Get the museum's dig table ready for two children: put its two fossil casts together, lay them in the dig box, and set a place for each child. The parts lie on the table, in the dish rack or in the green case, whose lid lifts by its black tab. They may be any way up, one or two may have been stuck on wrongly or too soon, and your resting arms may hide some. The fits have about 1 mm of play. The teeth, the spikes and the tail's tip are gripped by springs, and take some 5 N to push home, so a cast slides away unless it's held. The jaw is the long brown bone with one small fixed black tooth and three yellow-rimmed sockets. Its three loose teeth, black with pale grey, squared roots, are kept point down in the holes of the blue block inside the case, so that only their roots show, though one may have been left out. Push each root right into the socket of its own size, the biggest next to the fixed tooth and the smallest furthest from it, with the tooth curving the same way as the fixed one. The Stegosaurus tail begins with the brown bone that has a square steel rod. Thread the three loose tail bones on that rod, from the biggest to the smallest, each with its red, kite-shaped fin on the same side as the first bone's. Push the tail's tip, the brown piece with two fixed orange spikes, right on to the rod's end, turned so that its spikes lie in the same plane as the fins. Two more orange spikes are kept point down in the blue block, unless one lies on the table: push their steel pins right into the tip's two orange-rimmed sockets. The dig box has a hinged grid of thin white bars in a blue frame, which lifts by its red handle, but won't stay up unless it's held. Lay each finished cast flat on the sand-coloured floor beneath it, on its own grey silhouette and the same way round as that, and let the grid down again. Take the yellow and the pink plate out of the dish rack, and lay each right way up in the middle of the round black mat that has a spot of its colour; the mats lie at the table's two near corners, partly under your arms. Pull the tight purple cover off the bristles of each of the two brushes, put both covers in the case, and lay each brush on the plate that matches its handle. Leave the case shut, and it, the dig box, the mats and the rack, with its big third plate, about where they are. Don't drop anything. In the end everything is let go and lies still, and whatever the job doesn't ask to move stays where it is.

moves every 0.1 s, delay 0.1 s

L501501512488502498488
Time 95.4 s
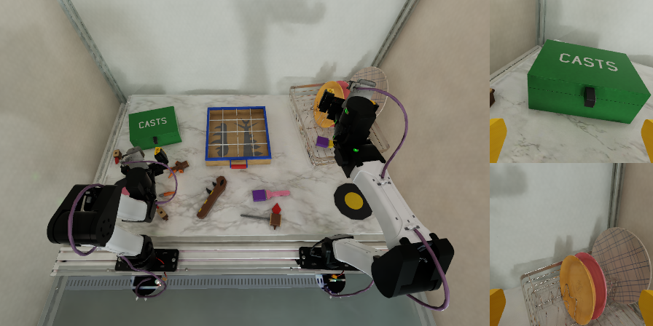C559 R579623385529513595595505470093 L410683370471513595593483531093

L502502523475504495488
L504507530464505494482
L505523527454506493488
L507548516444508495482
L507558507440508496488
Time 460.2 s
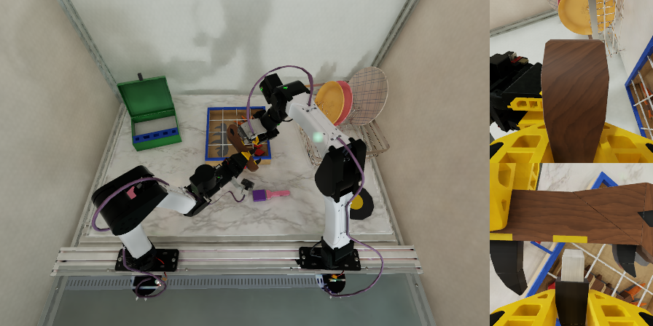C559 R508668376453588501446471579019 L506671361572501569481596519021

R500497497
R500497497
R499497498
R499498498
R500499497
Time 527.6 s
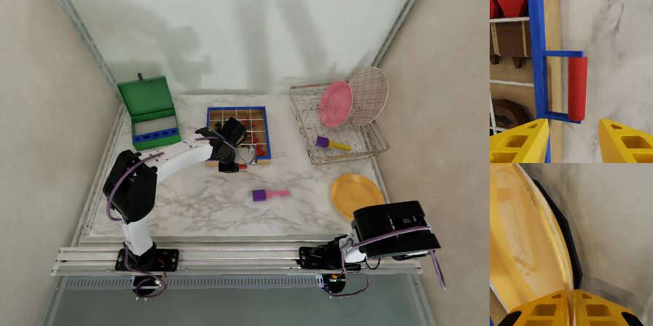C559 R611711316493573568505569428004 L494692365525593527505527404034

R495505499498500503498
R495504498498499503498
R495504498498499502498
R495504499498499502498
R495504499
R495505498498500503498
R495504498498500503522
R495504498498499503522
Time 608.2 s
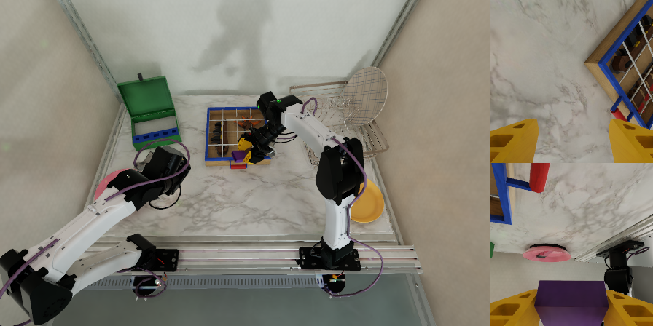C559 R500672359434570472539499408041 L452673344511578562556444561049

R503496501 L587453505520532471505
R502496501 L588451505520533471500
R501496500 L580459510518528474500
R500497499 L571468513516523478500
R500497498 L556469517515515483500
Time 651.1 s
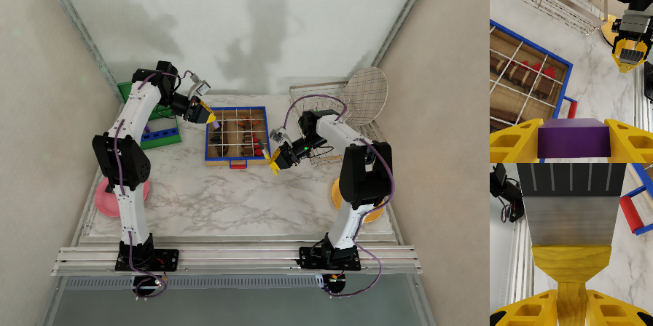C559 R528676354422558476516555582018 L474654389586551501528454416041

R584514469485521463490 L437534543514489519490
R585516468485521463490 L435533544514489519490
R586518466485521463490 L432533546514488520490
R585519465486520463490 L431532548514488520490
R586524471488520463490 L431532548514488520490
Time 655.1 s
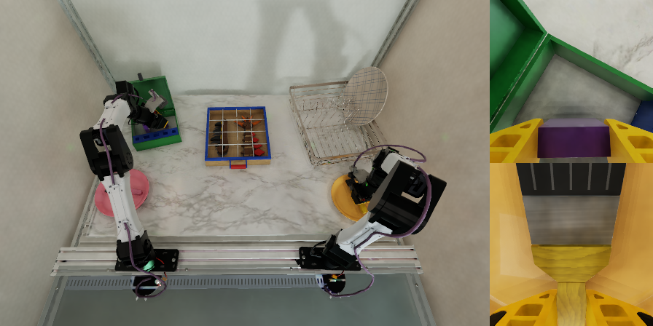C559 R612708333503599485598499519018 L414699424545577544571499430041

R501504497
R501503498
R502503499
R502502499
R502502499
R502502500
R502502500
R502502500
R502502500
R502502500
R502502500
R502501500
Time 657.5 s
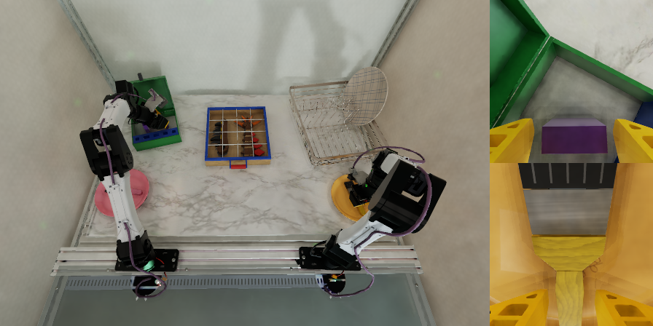C559 R613708332504598482598500520032 L414697425545577545571500430055

R501435499 L483441496506483500500
R493444493500500501500 L485441499509473498500
R488455488498500504500 L488439506514467498500
R488467488498500505500 L487436514518462497500
R489473490499500504500 L483432519521459496500
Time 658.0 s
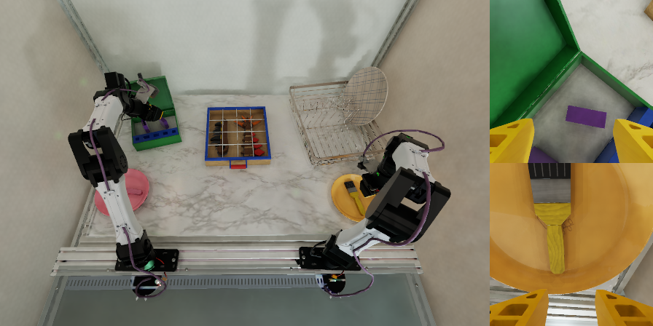C559 R615690334507598484598496520032 L408682425530573561588503453055

R491479493500501503500 L484430522523457496500
R493483495501502502500 L482429520524456495500
R494485497 L480421519526456495496
R495487498 L478413518528456495500
R494491499502501502500 L476433522523461496500
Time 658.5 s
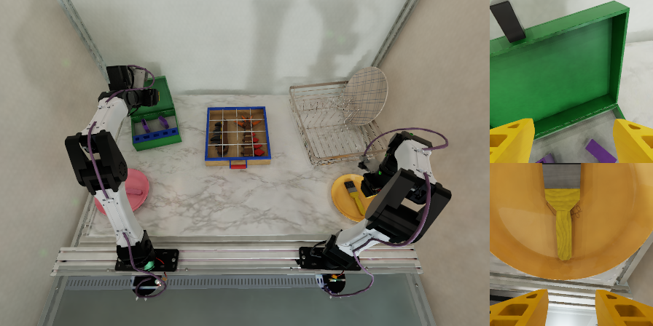C559 R614688332506598481598498520032 L405668432501560580600503497053

R493495499502500503500 L476452527519466497500
R493495499502501503500 L474474528512477499500
R493495499502501503500 L474505524504486499500
R493495499502501503500 L482519516498493500500
R493495499502501503500 L489514509498496500500
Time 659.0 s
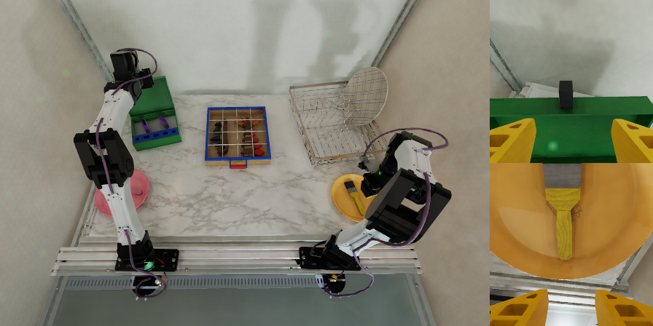C559 R614688332506598481598498520032 L399659443478549585597498526052

R493495499502501503500 L491500503500496501500
R493495499502501503500 L491490500502496501500
R493495499502501503500 L492489499502497501500
R494495498 L492492498501497502500
R496495498 L493495497500497502500
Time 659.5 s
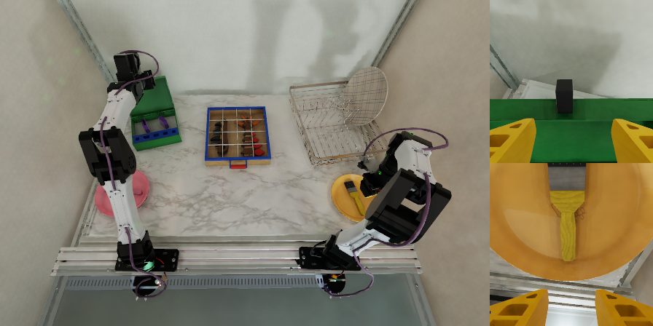C559 R613688332504598482598500520032 L398660445478549584597498526052

R497496498 L494495497
R498497498 L494495497
R498497499 L494495497
R498497499 L494495497
R498497499 L494495497
R498497499 L495495497
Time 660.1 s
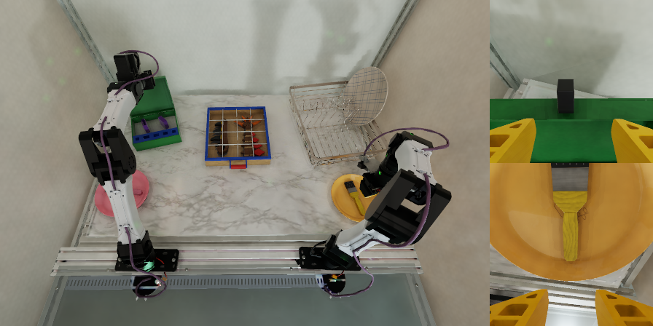C559 R613688332503598483598500520032 L398661445478549584596498527052

R498497499 L495495498
R498497499 L496495498
R499497499 L496495498
L496495498
L496495498
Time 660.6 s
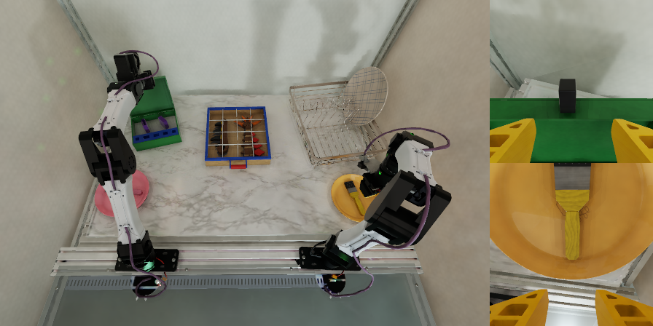C559 R612687332503598483598501520032 L398661445477549584596498527052

L496495498
L496495498
L497495498
L498495499
L499495499
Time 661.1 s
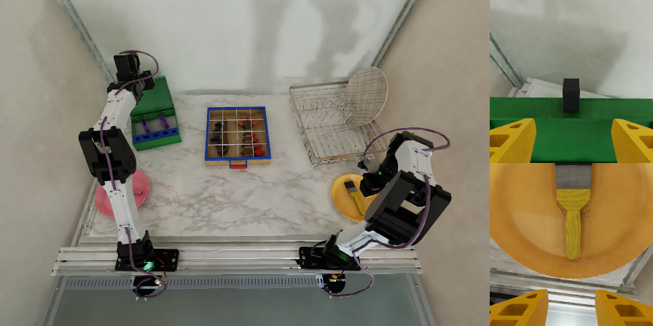C559 R612687332503598483598501520032 L397661444476549583596499528052

L499495499
L499495499
L499495499
L499495499
L499495499
L499495499
L500495499
L500495499
L501495499
L500495499
L501504506499503499500
L502513512497505498500
L500517519497505498500
L500533523495505498500
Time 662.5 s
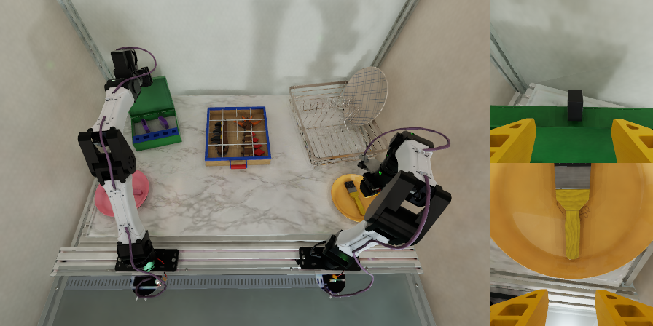C559 R612687332503598483598501520032 L395654447475545586596498529052

L501546520492505498500
L502548517491505498500
L504539511492504498500
L505528507495503497500
L505523503496504498500
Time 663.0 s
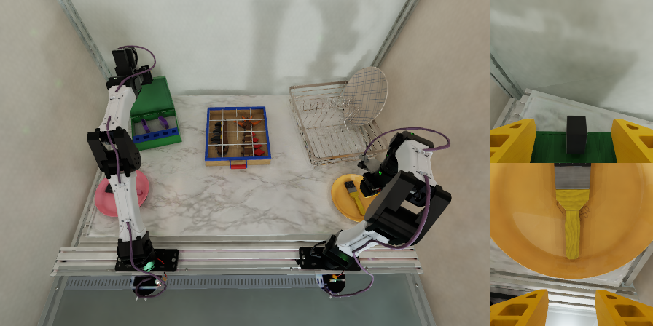C559 R612687332503598483598501520032 L394661452476549584596498528052

L506522503496504499500
L502518505498502500500
L499514507500500501500
L499514507
L500514507
L500514507
L500514507
L500514507
L500514507
L500511505
L500505504
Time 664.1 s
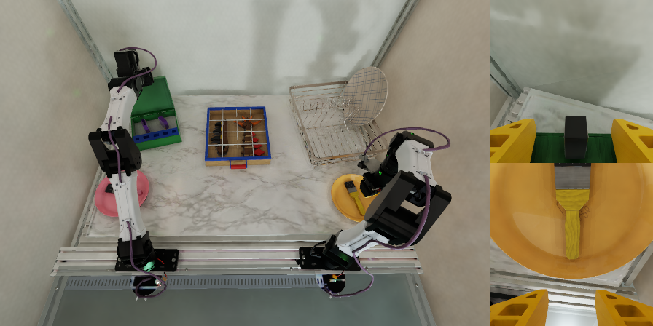C559 R612687332503598483598501520032 L394664453476550583596498528052

L500499503
L501498502
L500499502
L500499502
hold
hold
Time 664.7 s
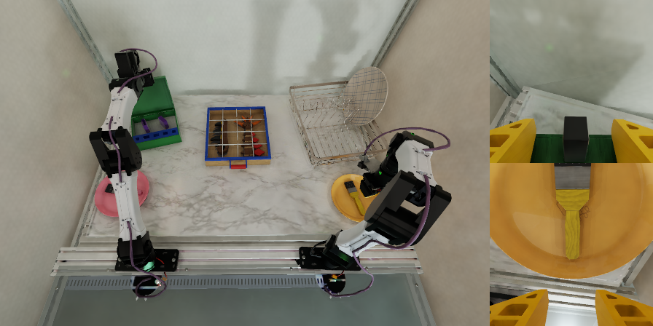C559 R612687332503598483598501520032 L394665453476550584596498528052

hold
hold
hold
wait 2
L501502500
L501502500
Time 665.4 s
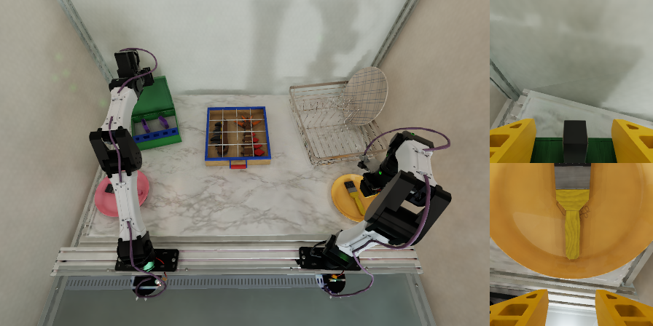C559 R612687332503598483598501520032 L394664454476548584596499528052

L501503500
L501503500499500500495
L501503500499500500495
L501503500499500500494
L501502500500500500494
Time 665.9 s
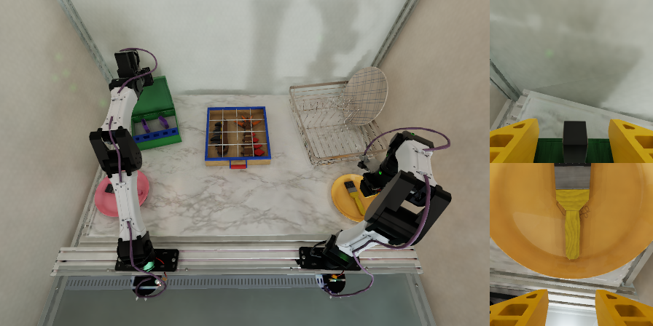C559 R612687332503598483598501520032 L394664454476548584596499528047

L501501499500500500494
L501501499500500500494
L501502499499500500494
L501503499499500500494
L501503498499500500494
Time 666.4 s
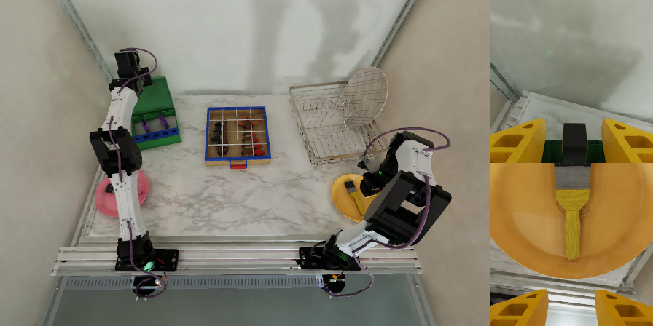C559 R612687332503598483598501520032 L394664454476548585596499528037

L501503498499500500494
L501503498499500499494
L501504498499500499494
L501503498499500499494
L501503498499500499494
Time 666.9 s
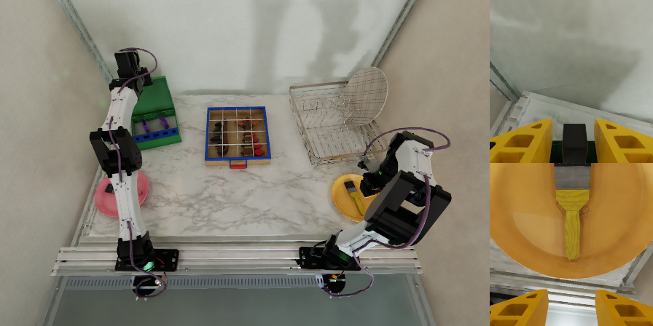C559 R612687332503598483598501520032 L394664454476548585596499528027

L501504498499500499494
L501504498499500499494
L501504498499500499494
L501504498499500499494
L501504498498500499494
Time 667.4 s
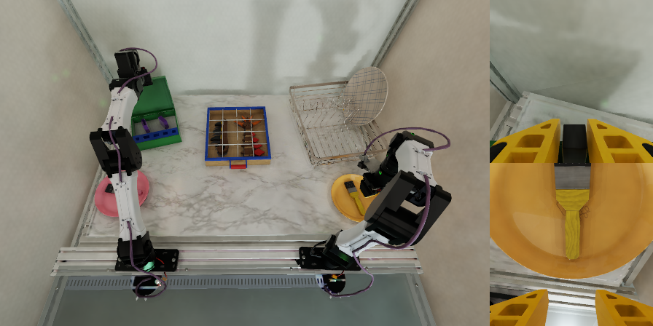C559 R612687332503598483598501520032 L394664454476547585596499528017

L501504498498500499494
L501503498498499500495
L500503498498499500495
L501503498498499500495
L508499474490498498507
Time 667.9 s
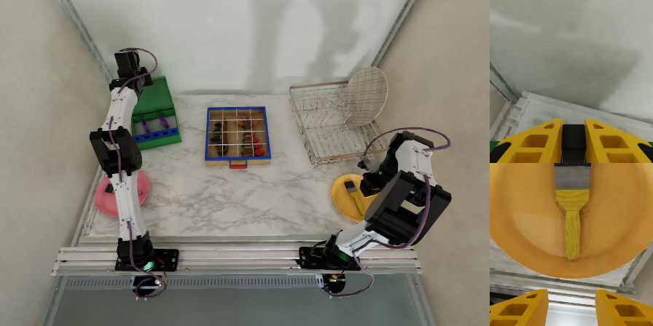C559 R612687332503598483598501520032 L394664454476547585596499528014

L515495450483497497500
L519488434477498495500
L522482426472498493500
L524499421469499491500
L527512415468500491500
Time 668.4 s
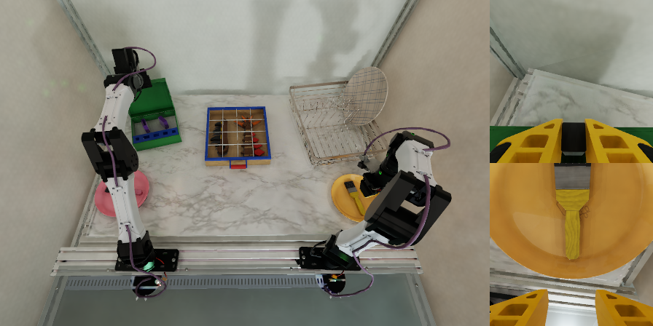C559 R612687332503598483598501520032 L397661442477559577596500528014

L526517414475500493500
L523520418481499495500
L520529424485498497500
L517534433489497499500
L514541440491497500500
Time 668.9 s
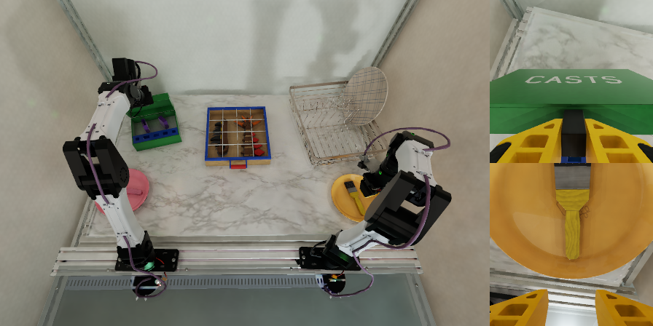C559 R612687332503598483598501520032 L405667414481575564596500528014

L513546445492498500500
L510549454493498500500
L508552460493498500500
L506551470493498500500
L503549478494498501500
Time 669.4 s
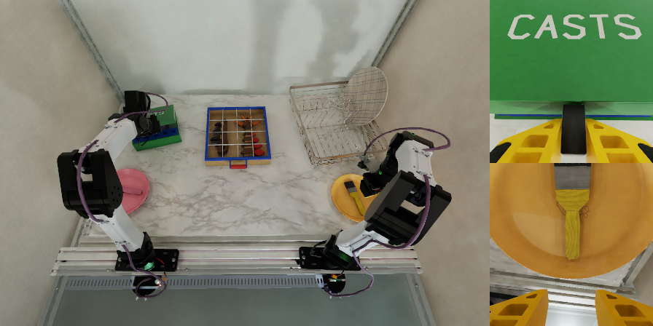C559 R612687332503598483598501520032 L410685398483580558596500528014

L502535485496498501500
L501531488496498501500
L501529488496498501500
L502530488495498501500
L501522490495499501500
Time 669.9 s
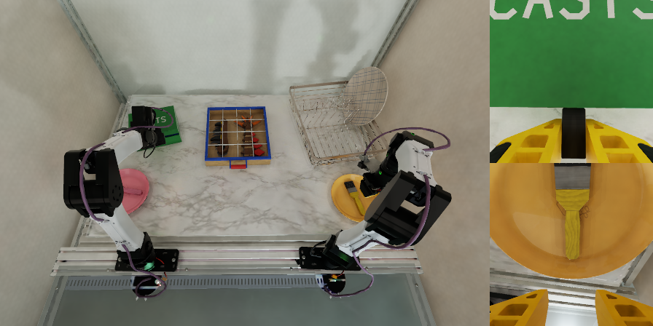C559 R612687332503598483598501520032 L411697395483581557596500528014

L501516491495500502500
L501510491496500502500
L501510491496499501500
L500505495497499500500
L499501500499500499500
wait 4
L501501500499500499520
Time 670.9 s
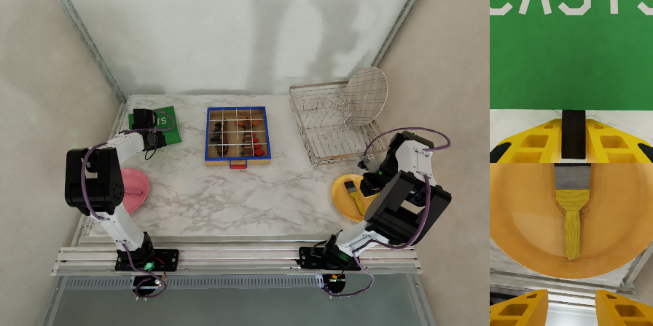C559 R612687332503598483598501520032 L411699395483581556596500528014

L501501500499500499520
L501500499499500499512
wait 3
L505492483497500500500
L508485467496499500500
L508476460496499501500
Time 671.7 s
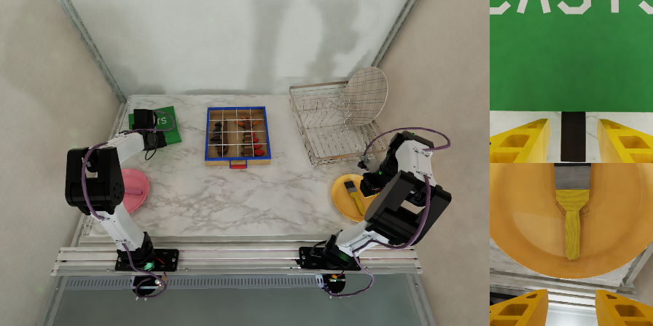C559 R612687332503598483598501520032 L411699394483581556596501528032

L506468458497498502500
L505475471497499503500
L504490477495500503500
L502499489495500500500
L502498500498500498500
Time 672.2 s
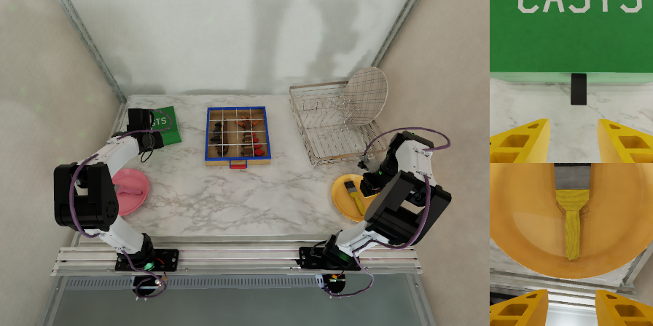C559 R612687332503598483598501520032 L412690388482580558596501529032

L503496501
L503496501
L504498499
L504499499
L504499499
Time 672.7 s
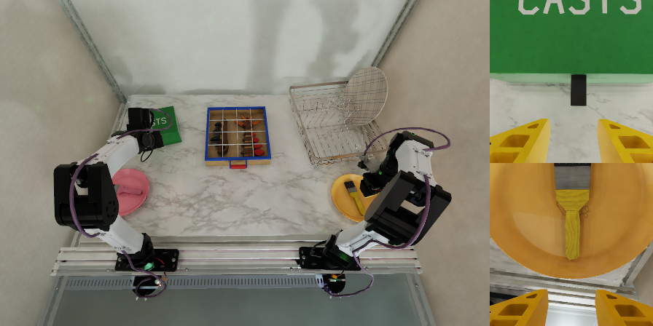C559 R612687332503598483598501520032 L412689388482580558596501529032

L504499498
L504498498
L504498498
L503498498
L503498499
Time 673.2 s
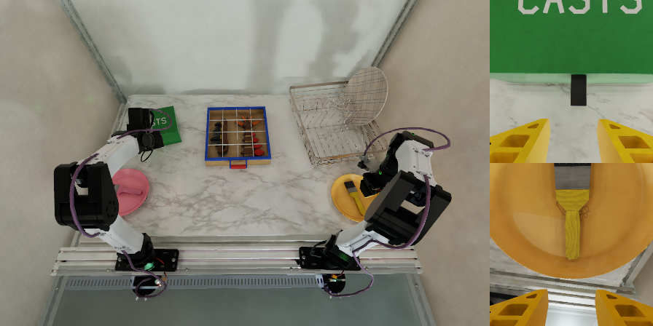C559 R612687332503598483598501520032 L412689388482580558596501529032

L503498498
L504498498
L504499498
L504499498
L504498498
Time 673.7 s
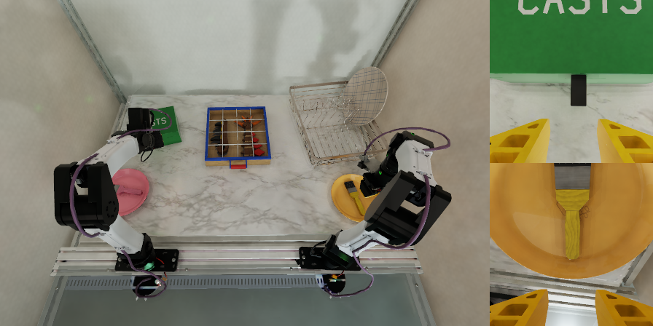C559 R612687332503598483598501520032 L412689388482580558596501529032

L504499498
L504499498
L503499498
L503498498
L504498498
L504498498
L504499498
L503499498
done
